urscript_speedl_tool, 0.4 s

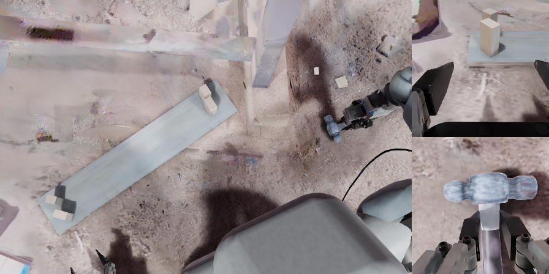R 444 1429 365, -35 93 -13, -34 1 94, 22. L -344 1323 -54, -55 37 75, 81 0 59, 83. Camera 1455, 0 97 22, 100 0 0

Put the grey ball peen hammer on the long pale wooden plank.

speedl(in_tool([0.030, -0.001, -0.069, 0.00, 0.00, 0.00]), a=5) # right
rq_move(255) # right
speedl(in_tool([0.000, 0.000, 0.000, 0.00, 0.00, 0.00]), a=5) # left
rq_move(47) # left
